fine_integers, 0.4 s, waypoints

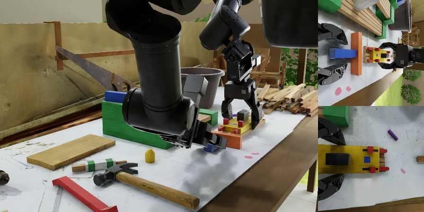R 197 -127 9, 0 -26 -97, -100 0 0, 70. L 194 92 17, 6 -89 -46, -100 -6 -1, 49. Camera -233 945 351, 56 -79 -23, -81 -58 0
19707,-12706,947,20790,-20827,2667,7016,19426,9151,1718,16017,-15239,9852,4888

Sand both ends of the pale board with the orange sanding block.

19700,-12668,951,20891,-20775,2848,5466,19456,10483,6202,17605,-14818,10016,5022
